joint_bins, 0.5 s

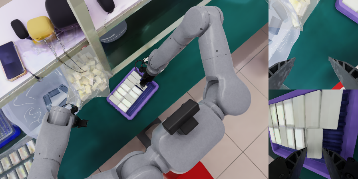R joints 15 -65 -73 -105 152 12 4, 295 -103 38, -8 40 -91, 15 -90 -41, 34. L joints -33 -29 64 -103 -66 49 -26, 348 333 132, 0 0 -100, -77 -63 0, 81. Camera 120 124 1089, 18 -15 -97, -64 -77 0

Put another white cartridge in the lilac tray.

128 128 128 128 128 127 128 150 128 128 128 128 128 128 128 254
